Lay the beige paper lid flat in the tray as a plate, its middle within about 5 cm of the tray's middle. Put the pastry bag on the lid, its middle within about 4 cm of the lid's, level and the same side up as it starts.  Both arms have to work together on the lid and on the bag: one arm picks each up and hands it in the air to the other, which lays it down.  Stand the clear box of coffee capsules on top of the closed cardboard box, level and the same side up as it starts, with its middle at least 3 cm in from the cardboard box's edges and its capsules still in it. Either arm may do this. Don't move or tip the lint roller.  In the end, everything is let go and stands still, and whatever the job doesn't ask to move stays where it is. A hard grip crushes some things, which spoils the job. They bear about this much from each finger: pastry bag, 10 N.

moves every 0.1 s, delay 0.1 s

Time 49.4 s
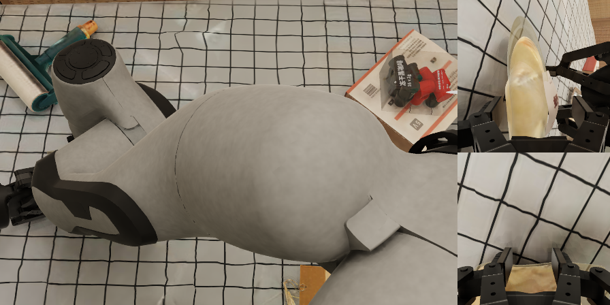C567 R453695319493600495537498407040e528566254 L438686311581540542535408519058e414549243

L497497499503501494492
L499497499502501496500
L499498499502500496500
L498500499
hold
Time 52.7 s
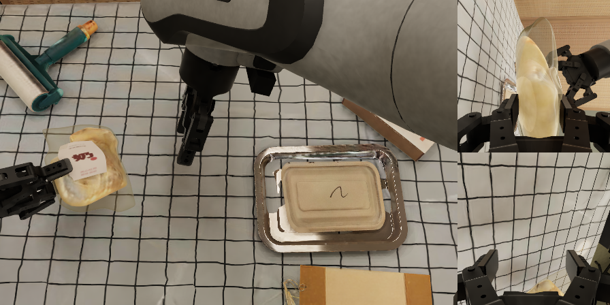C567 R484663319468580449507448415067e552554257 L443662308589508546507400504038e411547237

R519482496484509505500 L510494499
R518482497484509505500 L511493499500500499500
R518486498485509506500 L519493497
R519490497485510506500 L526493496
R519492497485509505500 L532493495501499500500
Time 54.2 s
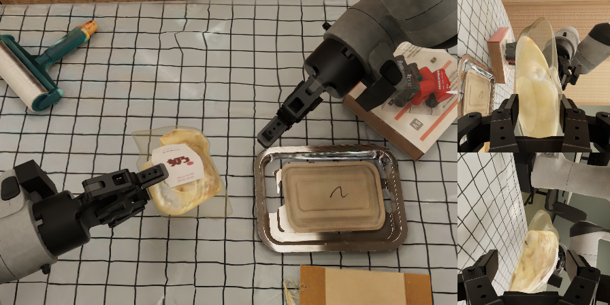C567 R511651316430527434494406468067e573560266 L479653303589502546502400502038e430538232

R510495498490506504500 L524495496
R514497500491507504500 L525496496
R511494499490506504500 L521495498
R511494499491506504500 L524495496501499500500
R511497501493505503500 L521496497
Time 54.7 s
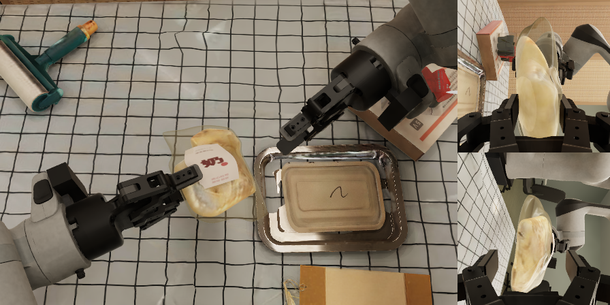C567 R517649315422511438497401486067e577562267 L491650301589501545500400501038e436536231

R507496500494504502500 L513498499
R505496499495503503500 L513497499500500499500
R504498500496503502500 L511498499
R504498501496503502500 L508498499
R503497501497502501500 L506499499
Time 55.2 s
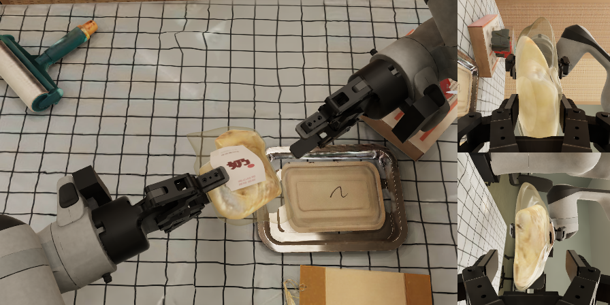C567 R522649314418503443499400496067e581563268 L498649300589499546499400501038e440535230

R502497501497502502500 L507498499
R502497501498502502500 L507498499
R503498500497502502500 L507498500
R503498500498502501500 L506499500
R501498501 L503500500
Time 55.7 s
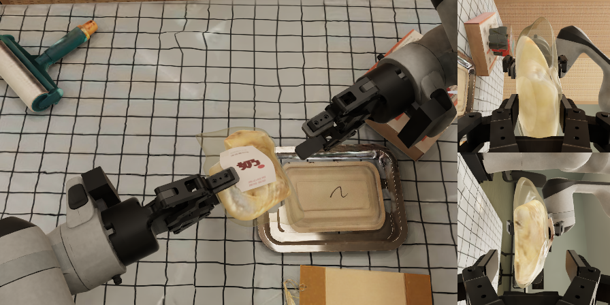C567 R523648314416499445500400501067e582563268 L502648300589499546499400500038e442535229

R499498501
R499498501
R499498501
hold
hold
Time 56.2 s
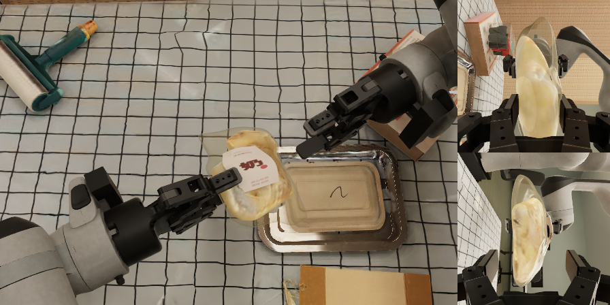C567 R523647314416499445501400501067e582563268 L502648300589499546499400500038e442535229

hold
R497500499
R495500497
R489500493
R485500491
R480500489
R479500488
R480500488
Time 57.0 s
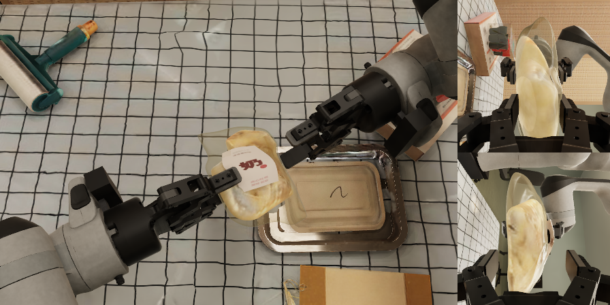C567 R515647309416499445501400501067e579560266 L502648300589499546499400500038e442534228

R484500490
R487500492
R494501496
R494501497
R494500498
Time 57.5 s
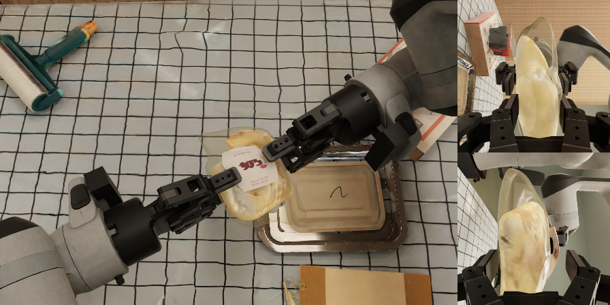C567 R510647305416499445501400501067e576558264 L502648300589499546499400500038e442534228

R492500496
R493500496
R495500497
R495500497
R493500497
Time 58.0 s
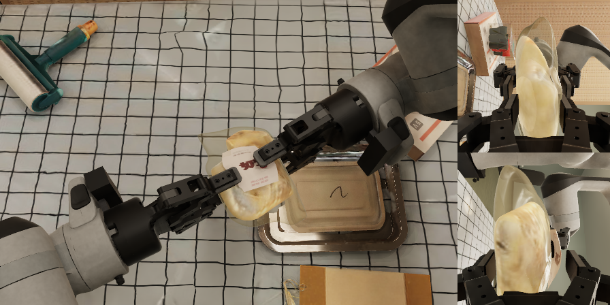C567 R507647303416499445501400501067e575557263 L502648300589499546499400500038e442534228

R495500498
R498501500500500500469
R501500501500500500469
R501500501500500500473
R500500500500500500482
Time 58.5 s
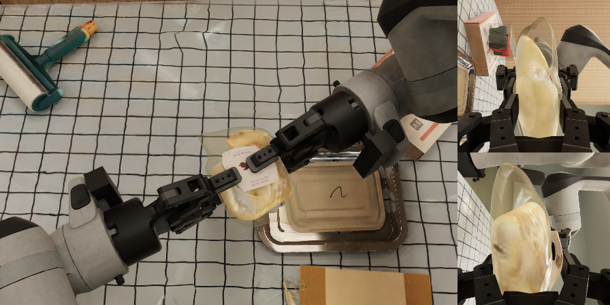C567 R505647303416499446501400501049e575556263 L502648300589499546499400500038e442534228

R500500500500500500492
hold
hold
hold
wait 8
L500500500501500500517
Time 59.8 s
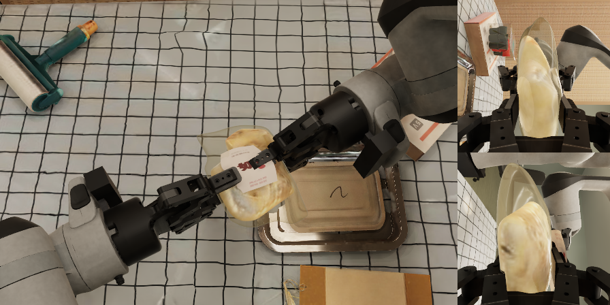C567 R505647303416499446501400501036e575556263 L502648300589500546499400501038e442534228

L500500500501500500517
L500500500500500499514
L500499501500500499506
hold
hold
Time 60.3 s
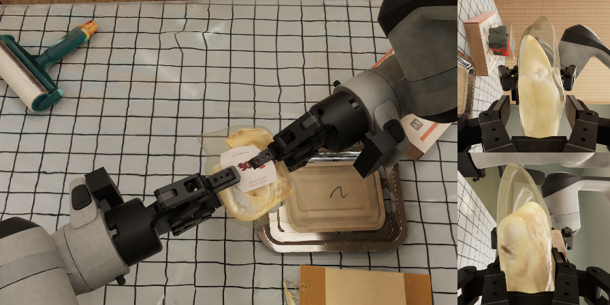C567 R505647303416499446501400501036e575556263 L502648300589499546499400500055e442535229

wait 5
L496500498
L493500496
L485500492
L480499490
R505502501500501500500 L473499487
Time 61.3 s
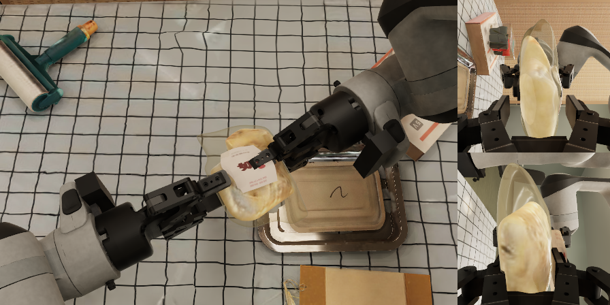C567 R505647303416499446501400501036e576556262 L497648297589499546498400500055e440534228

R511504502500503499500 L471499485
R523509504501507497500 L474499486
R531511505502509496500 L478498488
R522506503501506498500 L488499493
R520508502501506498500 L493499496
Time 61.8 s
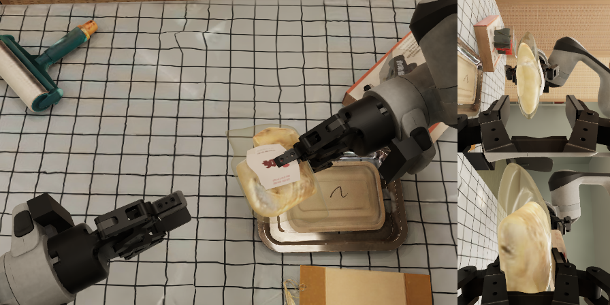C567 R515651305411503454496400500036e578555261 L485648291589499546498400500055e438534225

R521514504502507497500 L495499498
R525513504501508497500 L495499498
R525512504501507499500 L496499499
R521518504502506497500
R518519503501506497500
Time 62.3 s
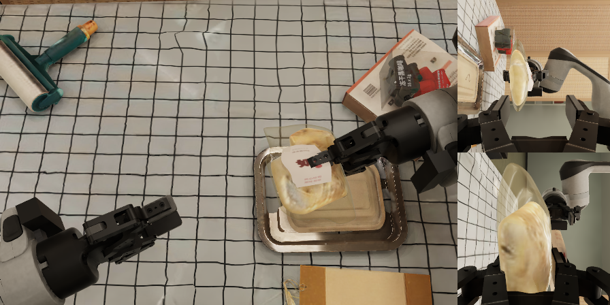C567 R528659308406510466490401498036e583555261 L483648290589498546498400500055e437534224

R520519503501506498500
R521521505501507498500
R519520504501506498500
R517521503501505497500
R515521504502505494500
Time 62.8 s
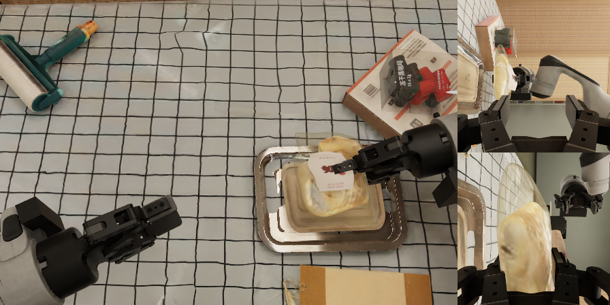C567 R538669310404514476486401498036e586558262 L483648290589499546498400500055e437534224

R511516503502504495500
R505514500502502493500
R501516500502501490500
R499515500502501489500
R498509498501500491500
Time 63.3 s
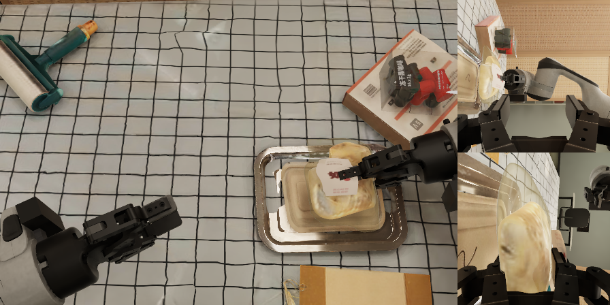C567 R542679311407531481470405495036e585557262 L483648290589499546498400500055e437534224

R500508500501501492500
R499507499501500493500
R498507498501500493500
R498506499501500495500
R499505499501500495500
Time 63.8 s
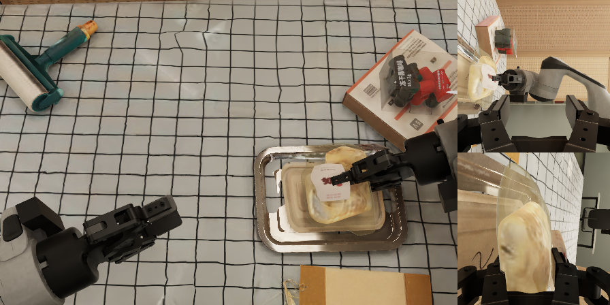C567 R542683311411542482459409493036e581554260 L483648290589499546498400500055e437534224

R499506499501500495500
R500504499501500496500
hold
hold
hold
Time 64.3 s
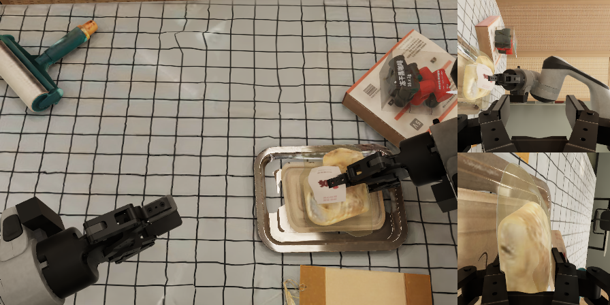C567 R541685311414547483453412491036e580553259 L483648290589499546499400500055e437534224

hold
hold
R499499499500500500520
R499499500500500500520
R500500500500501500517
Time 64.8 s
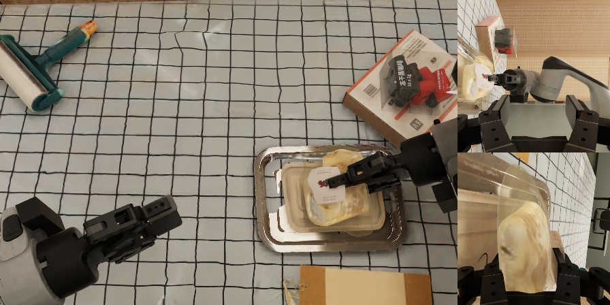C567 R541685311414547483454412491044e580553259 L483648290589499546499400500055e437534224

R500501500500501500508
R500501500
hold
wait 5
R502500500500500498500
R504501500500500497500
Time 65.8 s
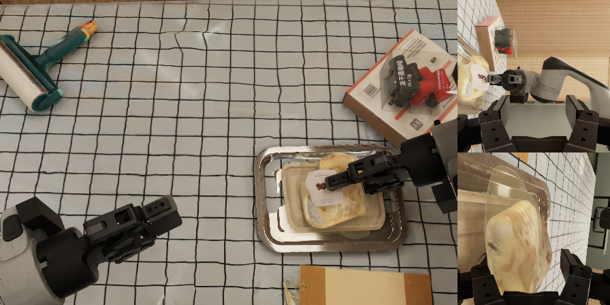C567 R541685311414547483453412492056e580553258 L483648290589499546499400500055e437534224

R508501500501499494500
R511502500501499493500
R514501501501500492500
R515500501501500494500
R516499501500499495500
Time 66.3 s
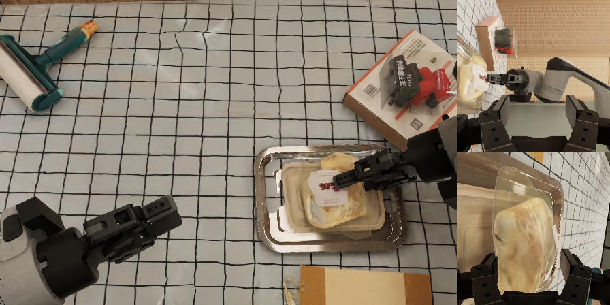C567 R547686313420558485443418490056e579550256 L483648290589499546499400500055e437534224

R516499501500499496500
R517498502500500496500
R517498501500500496500
R517491501500499496500
R517486502500499497500
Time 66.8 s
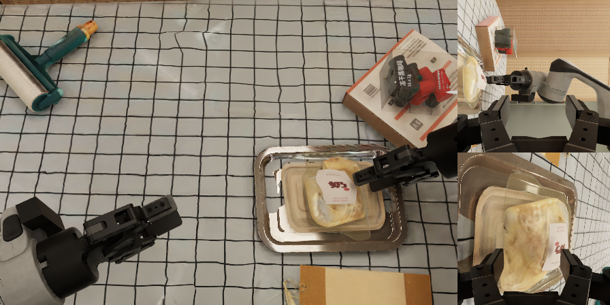C567 R556685314424563485438423489056e579548253 L483648290589499546499400500055e437534224

R518476502
R519471501
R519470501
R516472501
R511481500
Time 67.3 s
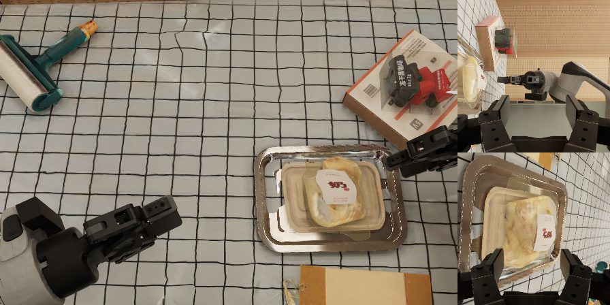C567 R564672316425564486437423489056e581544248 L483648290589499546499400500055e437534224

R507488499
R503496499
R501499499
hold
hold
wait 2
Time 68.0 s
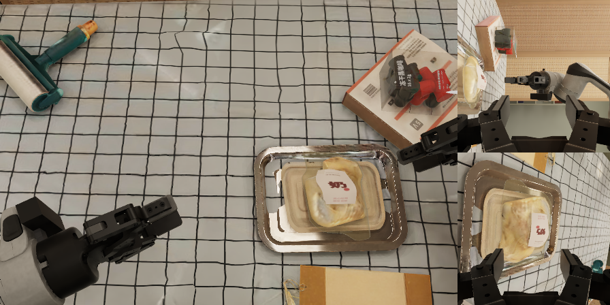C567 R566668316425564485437423489056e581543245 L483648290589499546499400500055e437534224

hold
hold
hold
hold
hold
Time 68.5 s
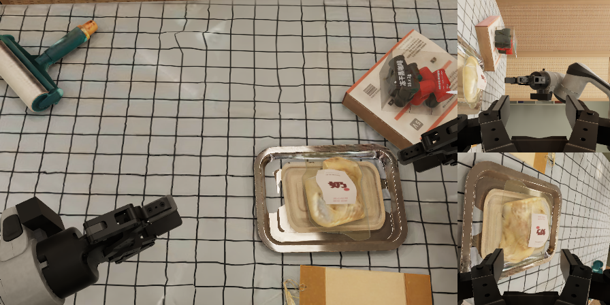C567 R567668316425564485437423489056e581543245 L483648290589499546499400500055e437534224

hold
hold
hold
hold
hold
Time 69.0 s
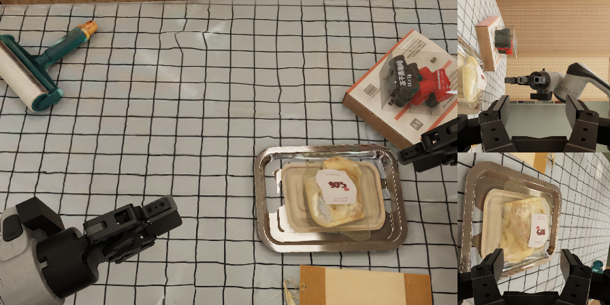C567 R567668316425564485437423489056e581543245 L483648290589499546499400500055e437534224

hold
hold
hold
hold
hold
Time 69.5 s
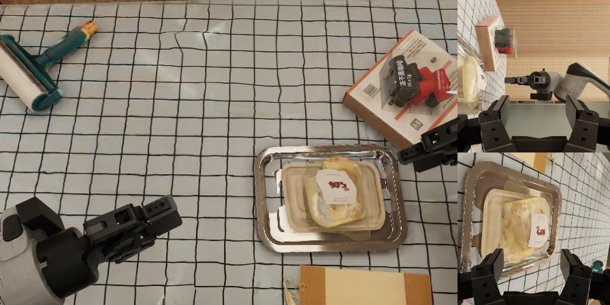C567 R567668316425564485437423489056e581543245 L483648290589499546499400500055e437534224

done
